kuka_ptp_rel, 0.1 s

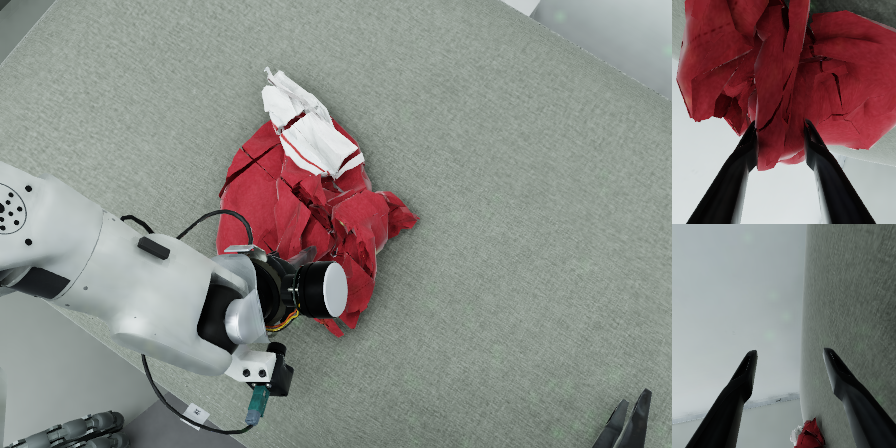R joints -7 -3 -6 15 92 7 9, 319 -191 73, 98 5 -17, -17 1 -98, 41. L joints -77 42 -117 -13 11 -25 50, 282 129 80, 65 -5 -76, -42 81 -41, 24. Camera 159 12 812, 22 13 -97, 51 -86 0

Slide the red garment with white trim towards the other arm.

L: PTP_REL {A1 1.18, A2 -2.40, A3 1.08, A4 -0.39, A5 -2.17, A6 -0.67, A7 4.14}
L: GRIP(0.0)
